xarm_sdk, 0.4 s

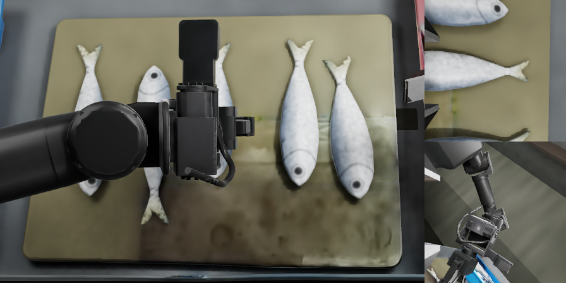R 382 -172 1034, -31 93 20, 64 36 -68, 73. L 415 81 865, 35 -1 -94, 0 -100 1, 73. Camera 153 -2 1624, 30 11 -95, 3 -99 -10
right.set_servo_cartesian([381.8, -172.4, 1033.7, -73.7, -45.0, 6.5])
right.set_gripper_position(585)
left.set_servo_cartesian([415.4, 81.1, 864.8, 179.6, -20.4, 0.0])
left.set_gripper_position(581)

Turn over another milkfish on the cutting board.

right.set_servo_cartesian([382.0, -170.8, 1033.0, -73.7, -44.6, 6.1])
right.set_gripper_position(583)
left.set_servo_cartesian([415.3, 82.4, 859.5, 179.6, -20.4, 0.2])
left.set_gripper_position(585)
